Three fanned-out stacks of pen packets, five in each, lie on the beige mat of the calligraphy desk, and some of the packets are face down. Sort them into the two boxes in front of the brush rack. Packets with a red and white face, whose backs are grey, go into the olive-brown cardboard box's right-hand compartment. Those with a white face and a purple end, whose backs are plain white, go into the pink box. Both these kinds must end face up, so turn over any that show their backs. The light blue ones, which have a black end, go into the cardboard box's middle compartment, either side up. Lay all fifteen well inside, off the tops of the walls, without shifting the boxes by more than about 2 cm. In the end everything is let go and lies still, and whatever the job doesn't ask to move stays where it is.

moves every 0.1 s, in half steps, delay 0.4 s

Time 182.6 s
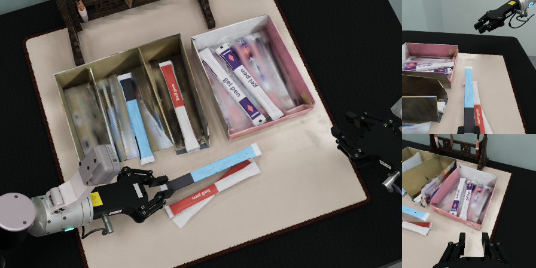C571 R561722336438547563571500570028e654642257 L492733311580548536545492411017e415670218

L499466504507464498500
L499472504507464498500
L498476506506464500500
L498482506506464500500
L500486508507464498500
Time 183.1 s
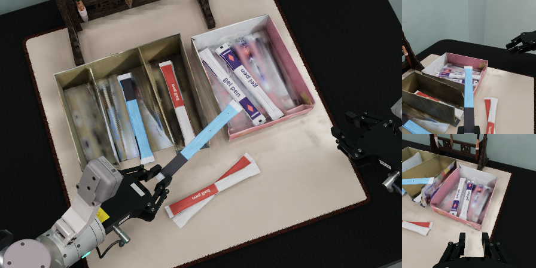C571 R561722336438547563571500570028e654642257 L491720314560543568576498435017e411668205

L500494508505464495500e526546497
L497500510505464495500e531552500
L495510511505464497500
L496514513507464498500
L493524517507464498500
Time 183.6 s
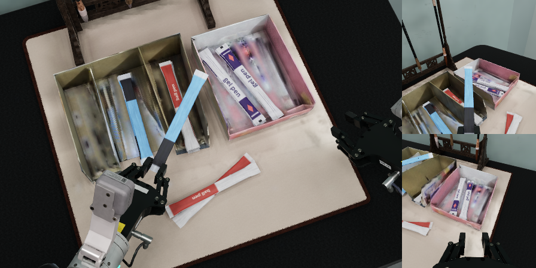C571 R561722336438547563571500570028e654642257 L488716317531538587594501466017e414674202

L492534514505466497500
L498524508501480498500
L500522506501486498500
L492520508502484499500
L494522507501486498500
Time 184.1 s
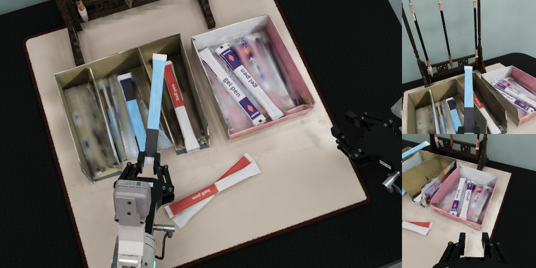C571 R561722336438547563571500570028e654642257 L485719321503532595600502497017e423685205

L496518507501488498500
L496512505502492501500
L497510503502492501500
L497514503500492500500
L499516504501492498500
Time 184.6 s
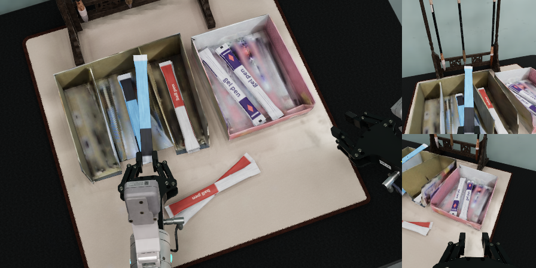C571 R561722336438547563571500570028e654642257 L483725323488531594599500512017e431692207

L495512505501492498500
L498508501
Le508508492
Le507506491
hold
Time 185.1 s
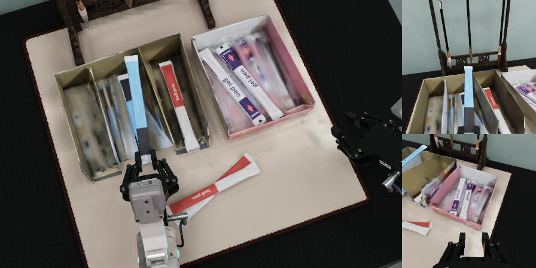C571 R561722336438547563571500570028e654642257 L482727324482530594598500518017e434695208

hold
hold
L499500502
L499502502
L497528510486494498500
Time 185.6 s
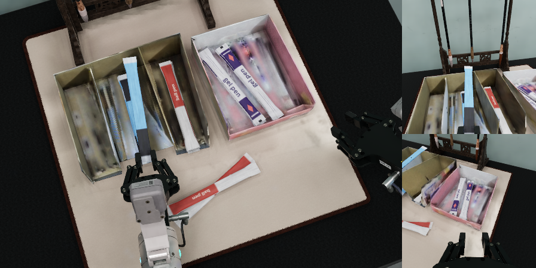C571 R561722336438547563571500570028e654642257 L482728324481530594598500520017e437696208

L494548515476488495500
L495538519481488495500
L495530517487492496500
L496524515492496498500e526514505
L494520513494496498500e525514501
L496522505492496498500
L499516504494496498500
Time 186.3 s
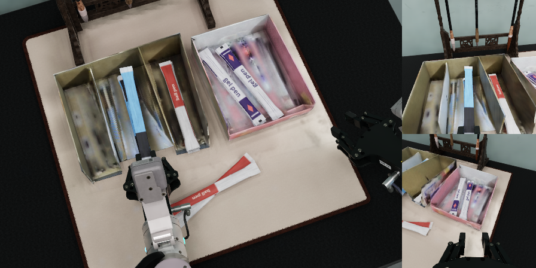C571 R561722336438547563571500570028e654642257 L481737326476544586596500527017e441698211

L498514506
L498512506496498499500
L498508506
L498504506
L499506504e512506495
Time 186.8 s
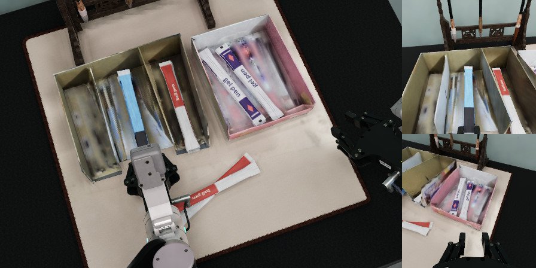C571 R561722336438547563571500570028e654642257 L480742328474549584596500529017e445700213

L499502504500500500514e512508493
L501506498498500499511
L501504498500500500507
L501502498
hold
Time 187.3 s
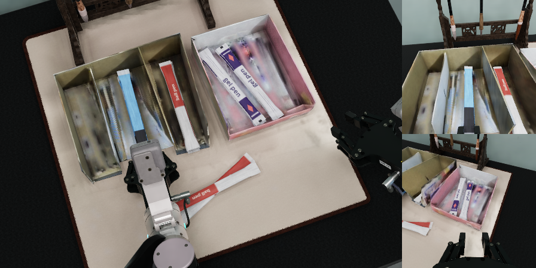C571 R561722336438547563571500570028e654642257 L480743329474550583595500530019e447701213

hold
L501498496500510500500
L504494495500518500500
L501492490498528499500
L504486487501536498500
L496484484500538500500
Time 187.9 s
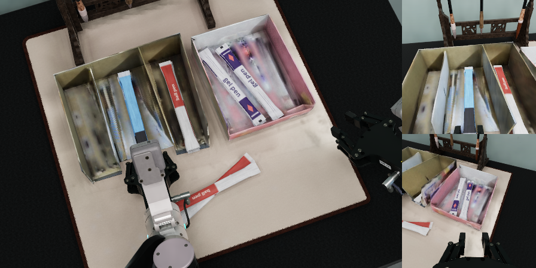C571 R561722336438547563571500570028e654642257 L480744329475550583596500528028e446701212

L499488483500538500500
L499486483502538501500
L502488480499538502500
L502488478499536502500
L502490478500536500500
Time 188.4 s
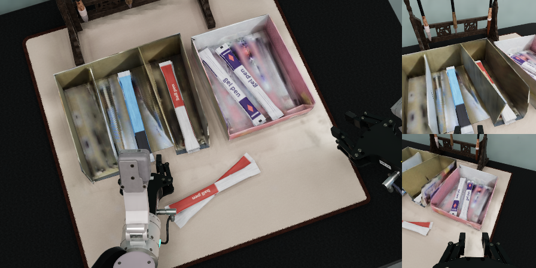C571 R561722336438547563571500570028e654642257 L483742325505551586600497495028e432693206

L501494473500538500500
L500494471502536501500
L500498469500536500500
L503500468500536500500
L500500469499536502500
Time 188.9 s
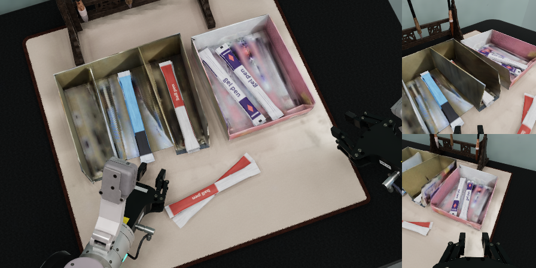C571 R561722336438547563571500570028e654642257 L486740318536551578592496460028e420682203

L500502469499534502500
L496500484502520501500
L497502487500518500500
L503502482500522500500
L499500487500520500500
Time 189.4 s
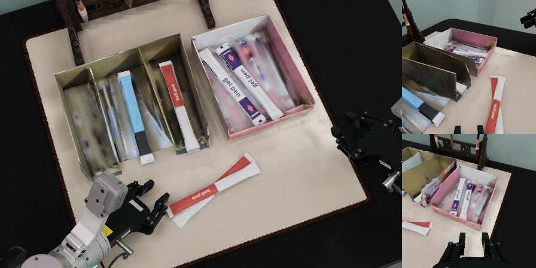C571 R561722336438547563571500570028e654642257 L488739309561550561573495431028e415675203

L498500493500512500500
L499498496500514500500
L503498488500520500500
L500498492502518501500
L500500494500516500500
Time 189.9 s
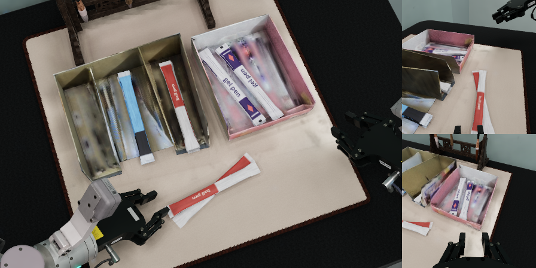C571 R561722336438547563571500570028e654642257 L489740305570550551561494421028e414673205

L502500494500516500500
L500498500502508501500
hold
hold
hold
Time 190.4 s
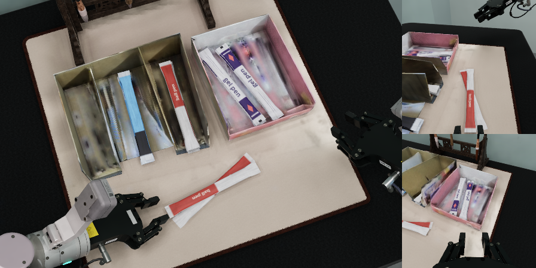C571 R561722336438547563571500570028e654642257 L489739302578550539548494412028e414673208

hold
L501504502
L505510504
L511518505
L515520506
L514520502
L510514501
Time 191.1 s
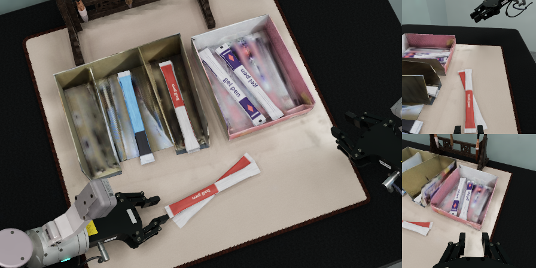C571 R561722336438547563571500570028e654642257 L490740303578550538546495411028e414673209

L508514500
L508514502
L508516500
L504514499
L502512499
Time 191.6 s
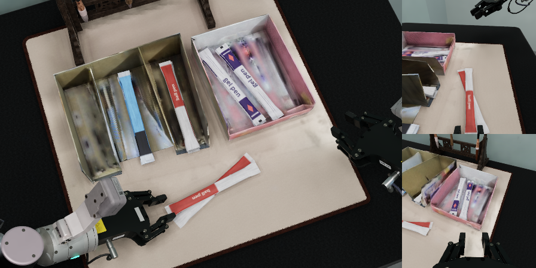C571 R561722336438547563571500570028e654642257 L492743304578550538546495411028e416675211

L502510499498498499495
L503506497498498499495
L501504496498500499492
L503502497498500499492
L501502498498500499492
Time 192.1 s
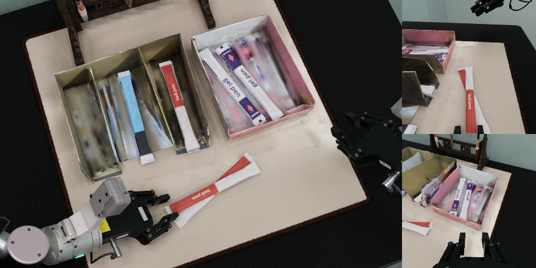C571 R561722336438547563571500570028e654642257 L493746305578550538546495412027e417676212

L501502498500500500492
L501502498500500500492
L501502498500500500495
L504480501503492497495
L507458506505484495506
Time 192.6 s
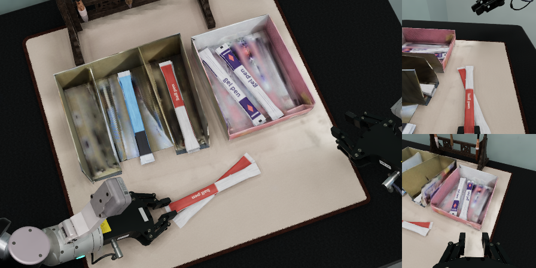C571 R561722336438547563571500570028e654642257 L493746305578550538547494412017e417677212

L518436524508474494500
L530424540510468493500
L536436541510468494500
L532454540509466496500
L530468533507466498500
